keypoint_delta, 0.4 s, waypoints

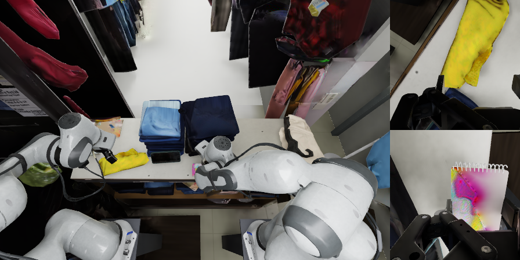R 40 1004 314, -17 99 0, -2 0 -100, 65. L -410 876 357, -1 100 7, -60 -6 80, 88. Camera 1081, -1 88 48, 100 1 0

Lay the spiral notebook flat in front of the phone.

R335522505495500456505500538 L500500499499500501499500501
